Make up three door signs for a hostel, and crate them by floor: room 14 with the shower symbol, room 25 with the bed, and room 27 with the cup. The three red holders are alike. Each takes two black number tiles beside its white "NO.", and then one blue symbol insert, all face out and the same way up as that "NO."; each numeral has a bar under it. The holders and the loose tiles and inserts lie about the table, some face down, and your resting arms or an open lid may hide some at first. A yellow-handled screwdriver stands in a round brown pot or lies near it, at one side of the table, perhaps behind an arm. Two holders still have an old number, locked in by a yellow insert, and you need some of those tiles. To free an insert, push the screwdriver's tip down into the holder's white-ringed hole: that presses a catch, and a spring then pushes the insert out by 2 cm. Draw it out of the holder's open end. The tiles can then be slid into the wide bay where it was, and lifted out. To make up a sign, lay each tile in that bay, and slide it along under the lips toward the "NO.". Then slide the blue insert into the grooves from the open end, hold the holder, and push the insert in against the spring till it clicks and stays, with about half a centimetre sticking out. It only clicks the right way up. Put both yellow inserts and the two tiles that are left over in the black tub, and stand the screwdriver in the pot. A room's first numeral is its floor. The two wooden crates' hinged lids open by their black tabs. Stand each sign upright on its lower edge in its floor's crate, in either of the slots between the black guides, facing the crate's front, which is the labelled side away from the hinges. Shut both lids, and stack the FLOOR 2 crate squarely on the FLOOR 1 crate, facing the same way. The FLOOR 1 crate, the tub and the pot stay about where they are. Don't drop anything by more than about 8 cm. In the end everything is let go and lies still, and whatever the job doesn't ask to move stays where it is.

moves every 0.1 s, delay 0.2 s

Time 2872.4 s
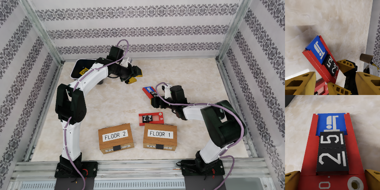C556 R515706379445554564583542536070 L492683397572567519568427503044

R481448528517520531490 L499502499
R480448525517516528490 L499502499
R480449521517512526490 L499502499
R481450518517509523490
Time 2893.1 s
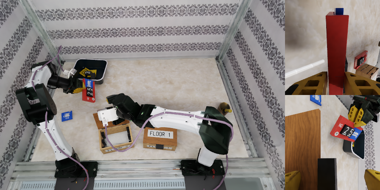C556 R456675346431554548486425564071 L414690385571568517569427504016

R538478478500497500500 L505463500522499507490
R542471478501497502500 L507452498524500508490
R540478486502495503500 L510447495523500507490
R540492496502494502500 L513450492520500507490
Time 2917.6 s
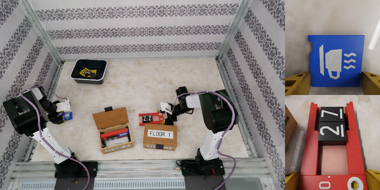C556 R518719353424564493492501600070 L379720358520598505527499404055

L510452497498501499500
L510446502501501501500
R501497501499502499490 L523456507504503502500
R501492502499503499490 L535470508504503502500
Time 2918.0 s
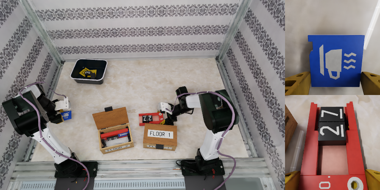C556 R518719353424564493492501600070 L381711357521598500526494404055

R501487503498504499490 L544481510504503501500
R502485510499509499490 L547489508503503500500
R504483517501514499490 L546494505502503500500
R505481522503518500490 L545496505503502500500
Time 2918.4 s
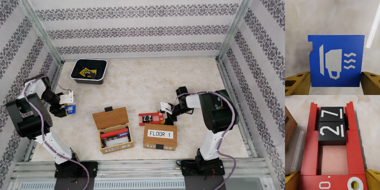C556 R518719353424564494494502600070 L391705361519598502520498402055

R504483521504515501490 L532495506504501500500
R502484521505514502490 L532495507505501500500
R502485522505513503490 L534495509505502500500
R503485521506514503490 L542496509505503500500
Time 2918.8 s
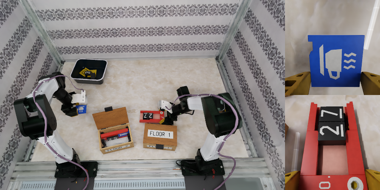C556 R519718355425567502506504600070 L405705361519598498515495401055

R503485520506512503490 L535495508505503499500
R502488516506509502490 L533495507505502499500
R501491512505506502490 L535495508505502499500
R500494508505504502490 L542496509505504499500
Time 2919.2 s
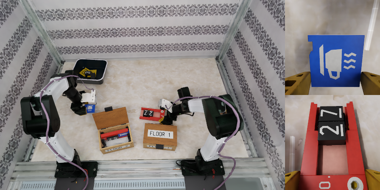C556 R519718358426566510517503599070 L418706363519598497509495401055

R500494506504504501490 L536496509505504498500
R500496504503503501490 L534496510505503498500
R502499503502503500490 L536497513505502498500
R502502502501502500490 L543498515505504498500
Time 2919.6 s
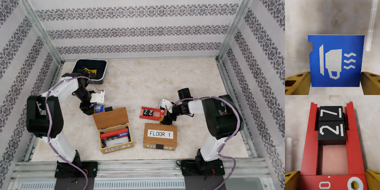C556 R519718358425565513518501598070 L429706363518598496503495400055

R502502502 L537497516505504498500
R502502503 L536497516504503497500
R503501503 L538497516504503497500
R503501503 L545498516504504497500
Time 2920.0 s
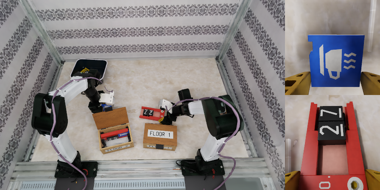C556 R519719358425565514519501598070 L441706364518598495496495400055

R502501503 L539498513504504497500
R502501502 L538498514504504497500
R502501502 L539498516505504496500
R502501502 L545499519505505496500
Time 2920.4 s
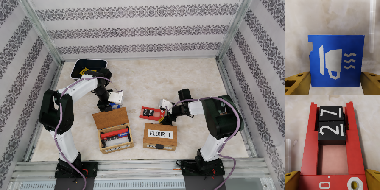C556 R519719358425565514519501598070 L452707365518598494491496401055

R501501502 L541499515505505496500
R501501502 L537505512504504496500
R501501502 L531509510504503496500
R501501502 L531511510504503496500
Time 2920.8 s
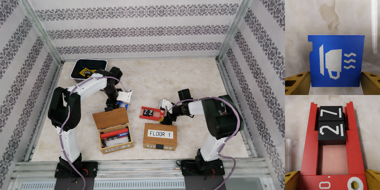C556 R519719358425564514519501598070 L464708368518598494484497401055

L529510510504503496500
L527506512505502495500
L521502513505502495500
L518502511505501495500
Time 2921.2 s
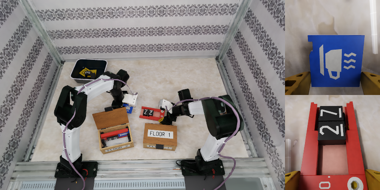C556 R519719358425564514519501598070 L470713367517598492480496402055

L516502509504501496500
L516503507503501496500
L515505506503501496500
L515506506503500497500
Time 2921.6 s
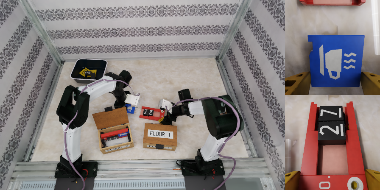C556 R519719358425564514519501598070 L472714367518598493480497402055

L515506506503500497500
L512505505502500497500
L510503506502500497500
L508501507503500497500
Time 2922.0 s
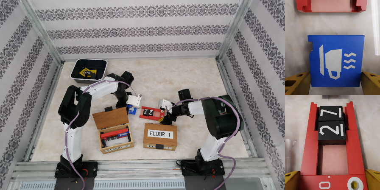C556 R519719358425564514519501598070 L474715367518598493479497402055

L508500508503500497500
L508500508503500497500
L507500507503501497500
L507500506502501497500
L506500505502501497500
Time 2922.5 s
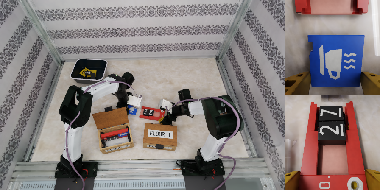C556 R519719359425564514519501598070 L475716367518598494479498402055

L505499503
L504498502
L502498500
L502498499
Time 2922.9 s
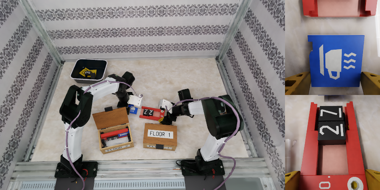C556 R519719359425564514519501598070 L476716368519598495479500402055

L502498499
L502498499
L502499499
hold
hold
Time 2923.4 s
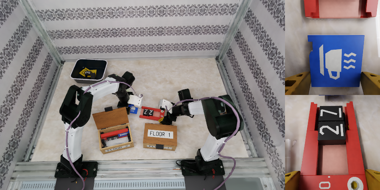C556 R519719359425564514519501598070 L476716368520598496479500402055

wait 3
L502501498
L505502497
L506502496
L506504496
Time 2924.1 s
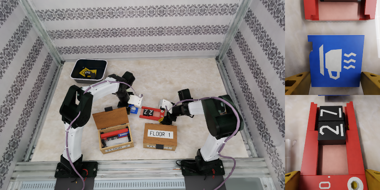C556 R519719359425564514519501598070 L477716368521598495478500402055

L506505496
L505506496
L502506497499497501500
L499506498498496501500
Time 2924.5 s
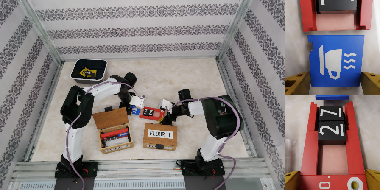C556 R519719359425564514519501598070 L480716367521598496476501403055

L497506498498496501500
L497506498498496502500
L497506498498496502500
L497506498498497502500
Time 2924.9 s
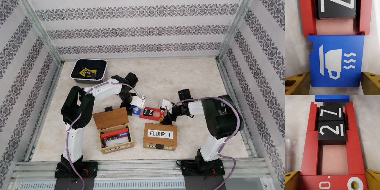C556 R519719359425564514519501598070 L481716367522598496477501403055

L497505499
L497503499
L497501499
L497501499
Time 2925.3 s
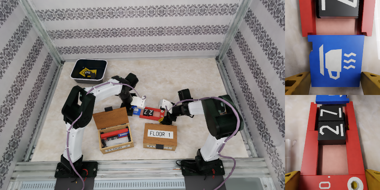C556 R519719359425564514519501598070 L481717367521598495479500402055

L497501499
L497501499
L498501499
L498501499
L498501499
L498501499
L498500500
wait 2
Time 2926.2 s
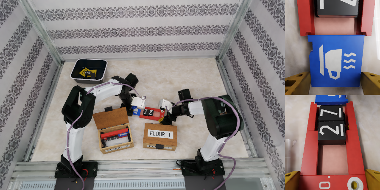C556 R519719359425564514519501598070 L480718366521598495479499402055

hold
L501499500
L503499500
L504499499501500500500
L506499499
L506502499
L506505499
L505504500
L504504500
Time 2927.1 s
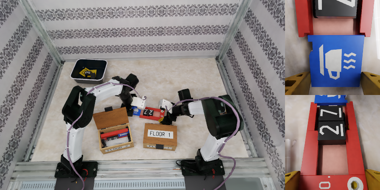C556 R519719359425564514519501598070 L481718366520598495479499402055

L507504499
L510503499
L510503499
L511502498
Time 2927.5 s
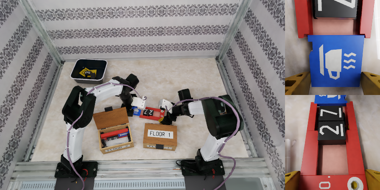C556 R519719359425564514519501598070 L481718366520598496480500402055

L513501498
L513501498
L513501498
L512501498
